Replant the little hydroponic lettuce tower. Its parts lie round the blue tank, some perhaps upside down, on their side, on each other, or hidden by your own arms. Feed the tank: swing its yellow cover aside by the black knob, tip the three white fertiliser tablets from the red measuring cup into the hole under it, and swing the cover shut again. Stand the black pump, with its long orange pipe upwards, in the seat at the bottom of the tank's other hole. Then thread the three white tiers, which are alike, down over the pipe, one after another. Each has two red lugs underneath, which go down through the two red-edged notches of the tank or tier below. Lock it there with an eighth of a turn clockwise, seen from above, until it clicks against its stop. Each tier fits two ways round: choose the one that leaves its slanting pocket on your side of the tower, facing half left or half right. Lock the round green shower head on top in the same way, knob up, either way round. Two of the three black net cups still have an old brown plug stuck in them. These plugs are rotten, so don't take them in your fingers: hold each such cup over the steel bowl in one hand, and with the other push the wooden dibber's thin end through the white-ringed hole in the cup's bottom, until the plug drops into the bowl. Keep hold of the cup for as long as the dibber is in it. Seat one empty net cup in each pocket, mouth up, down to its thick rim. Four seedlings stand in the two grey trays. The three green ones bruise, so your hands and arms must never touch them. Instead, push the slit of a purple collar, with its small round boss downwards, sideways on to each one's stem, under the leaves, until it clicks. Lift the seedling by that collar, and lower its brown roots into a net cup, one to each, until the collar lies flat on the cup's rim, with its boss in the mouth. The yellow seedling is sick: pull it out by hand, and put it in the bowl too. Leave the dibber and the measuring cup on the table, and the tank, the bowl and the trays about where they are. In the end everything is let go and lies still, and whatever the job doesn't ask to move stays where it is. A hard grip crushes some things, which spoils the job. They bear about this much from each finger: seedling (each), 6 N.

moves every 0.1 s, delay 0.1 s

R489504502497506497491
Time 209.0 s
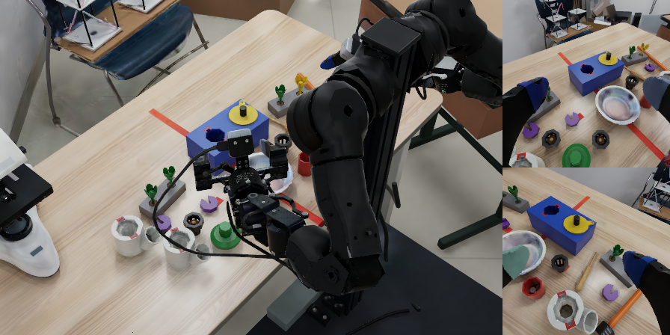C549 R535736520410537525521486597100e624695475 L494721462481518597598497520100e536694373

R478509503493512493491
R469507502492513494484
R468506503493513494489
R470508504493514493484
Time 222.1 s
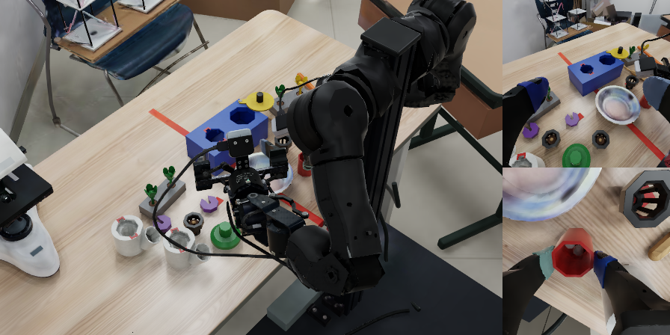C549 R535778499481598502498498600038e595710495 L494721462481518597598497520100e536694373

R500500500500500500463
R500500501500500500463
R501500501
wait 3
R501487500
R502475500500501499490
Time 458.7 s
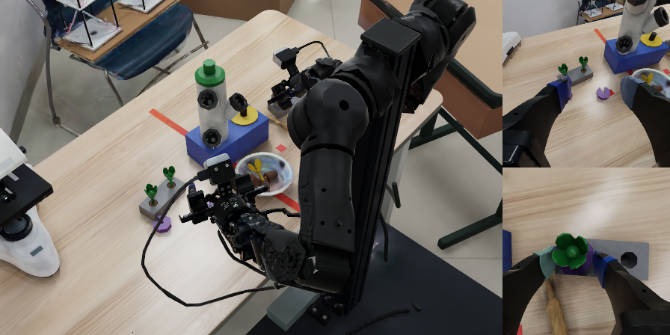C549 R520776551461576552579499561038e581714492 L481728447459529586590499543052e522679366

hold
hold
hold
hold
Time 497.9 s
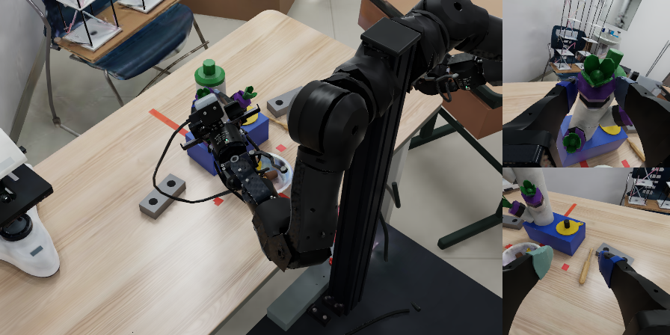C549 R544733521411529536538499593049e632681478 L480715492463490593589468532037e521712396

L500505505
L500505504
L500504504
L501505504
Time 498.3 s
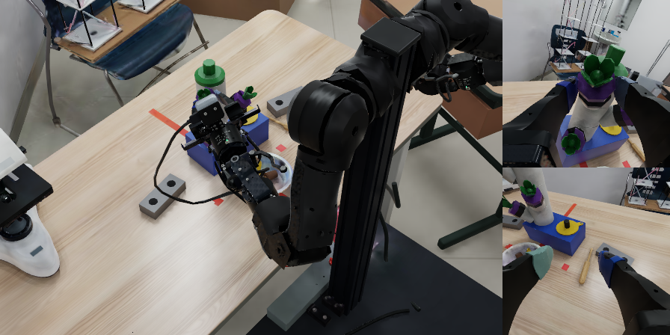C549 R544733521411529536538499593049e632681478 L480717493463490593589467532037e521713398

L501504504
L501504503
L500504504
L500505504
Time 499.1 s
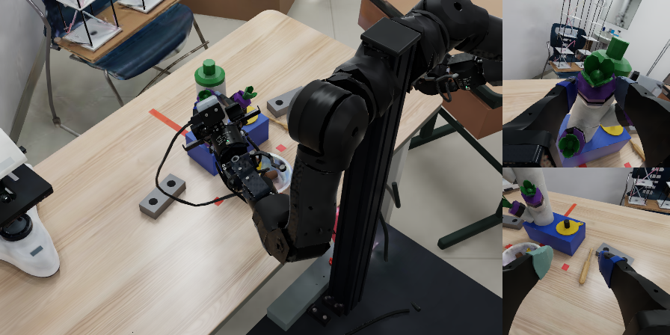C549 R544733521411529536538499593049e632681478 L480720496463490593589467532037e521714400

hold
L501500500500501501514
L500500500500501501513
L500501500500500500512
hold
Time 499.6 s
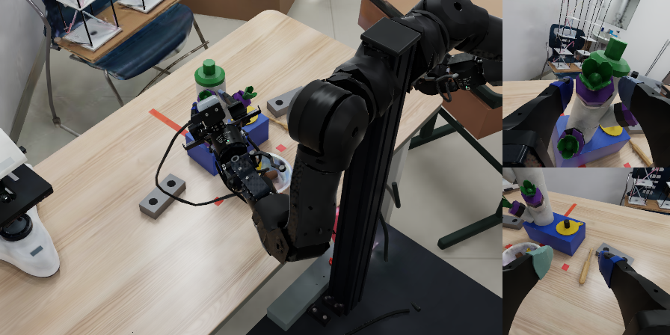C549 R544733521411529536538499593049e632681478 L481720496464490593589468531048e521714401

hold
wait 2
L502501491
L504501484
L504501485500499499500
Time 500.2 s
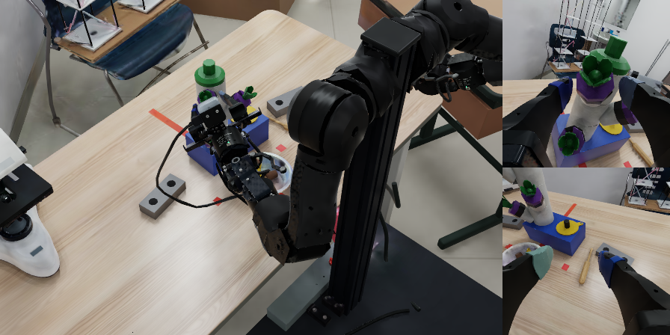C549 R544733521411529536538499593049e632681478 L481720494464490593589468531049e521714399

L503498487
L503498488
L503499489
L503499491
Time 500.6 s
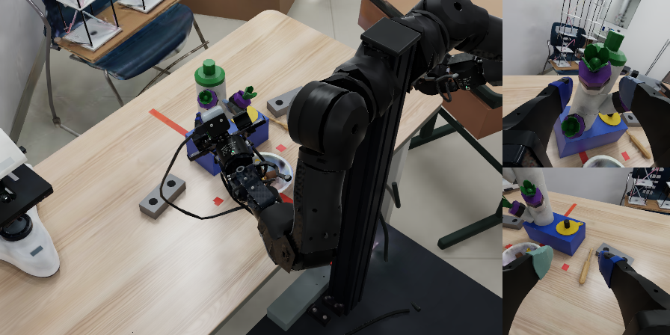C549 R544733521411529536538499593049e632681478 L483721489463490593589467532049e523712395

L502499492
L502499492
L502499492
L502498494
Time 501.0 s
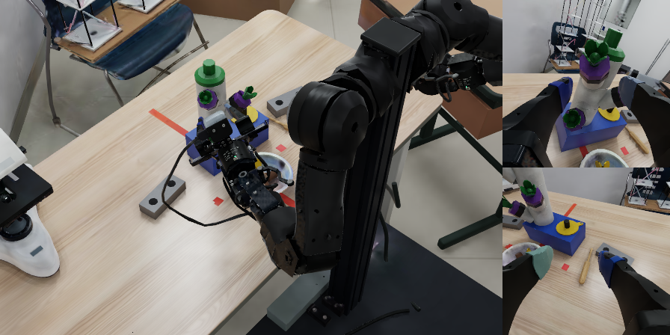C549 R544733521411529536538499593049e632681478 L484721486463490593589467532049e524711392

L501498496
L500498498
hold
hold
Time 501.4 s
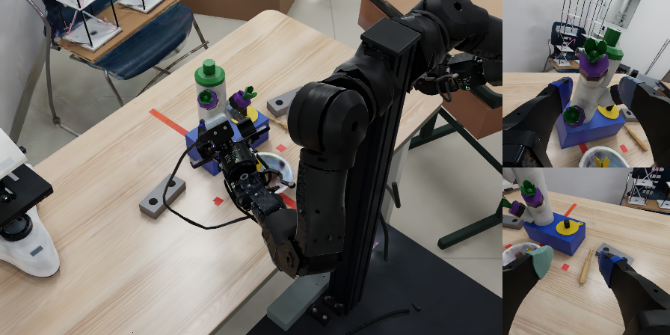C549 R544733521411529536538499593049e632681478 L484721485463490593589467532049e524710391

hold
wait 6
L499503486494500502500
L498506471488499504500
L497507469488499504500
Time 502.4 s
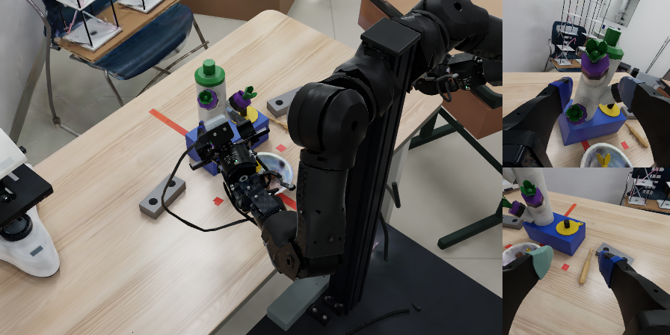C549 R544733521411529536538499593049e632681478 L484721482464494593590470533049e524708388

L498507469488499503500
L497508466487499503500
L497507469488499503500
L498506469488498504500
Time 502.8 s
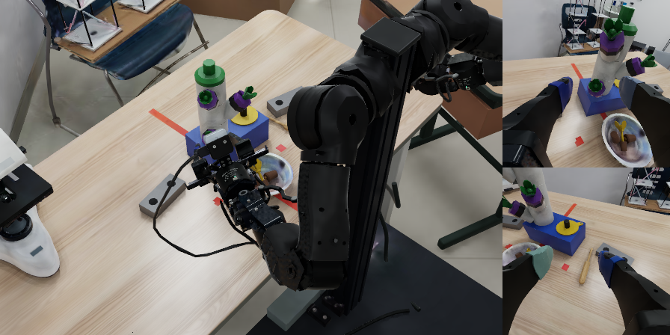C549 R544733521411529536538499593049e632681478 L483724469463507592590481538049e524699377

L498506468488498504500
L498506470489499503500
L498503483494500502500
L498502486495499502500
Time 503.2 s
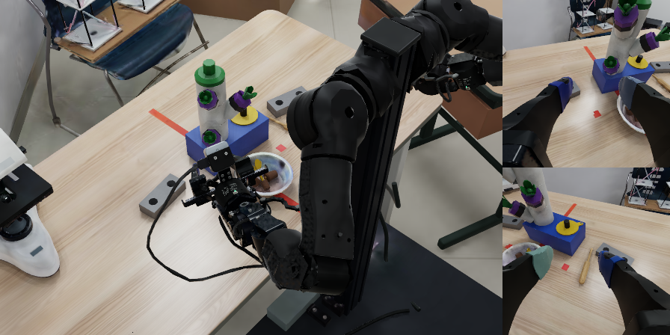C549 R544733521411529536538499593049e632681478 L482726458461519590590490541049e524689370

L499503485494499502500
L499504485494499502500
L499503488495500502500
L499502490496500502500
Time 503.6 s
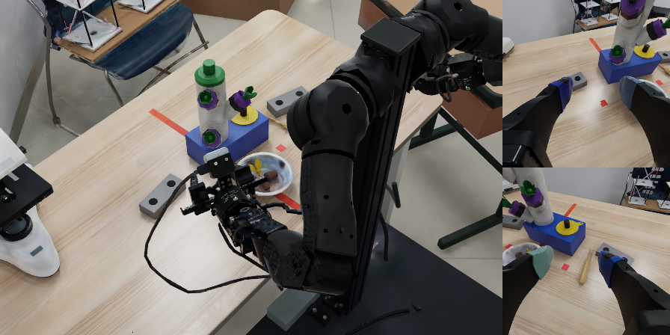C549 R544733521411529536538499593049e632681478 L482727452460524588590495543049e524685368

L499501491497500502500
L499502492497500501500
L499502492496500501500
L499502492496499501500
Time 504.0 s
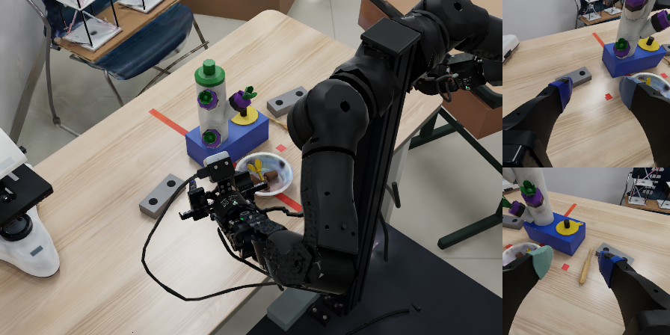C549 R544733521411529536538499593049e632681478 L481727449459527587590498543049e524682367

L500501495
L499502497
L499501499
hold
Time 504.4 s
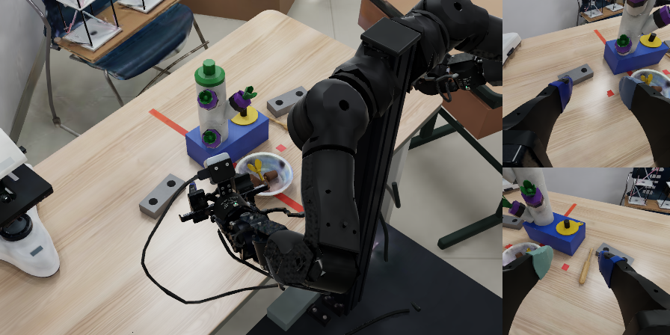C549 R544733521411529536538499593049e632681478 L481727447459529587590499543049e524680366

hold
hold
hold
hold
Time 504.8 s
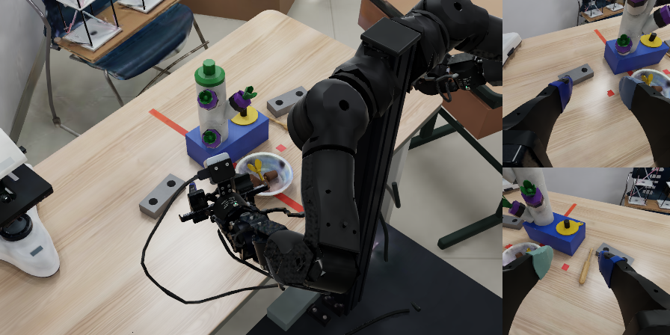C549 R544733521411529536538499593049e632681478 L481728447459529586590500543049e524680366

hold
hold
hold
hold
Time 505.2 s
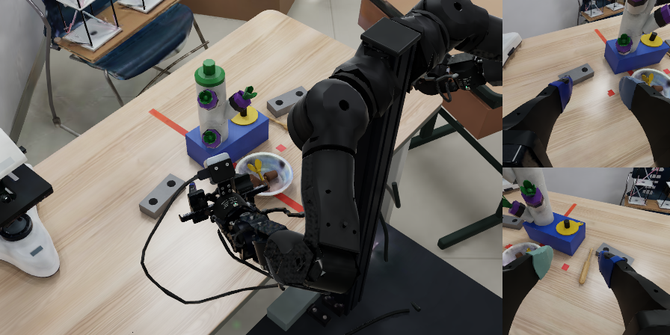C549 R544733521411529536538499593049e632681478 L481728447459529586590500543049e524680366

hold
hold
hold
hold
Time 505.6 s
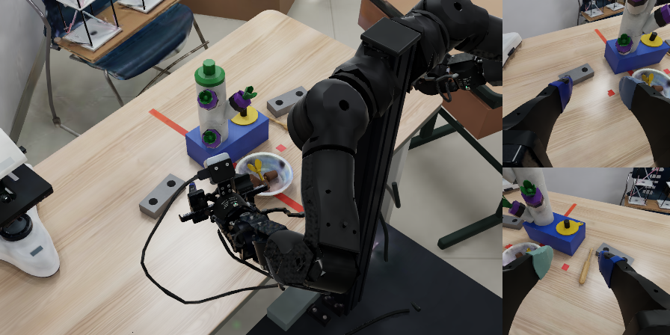C549 R544733521411529536538499593049e632681478 L481728447458529586590500543049e524680366

done
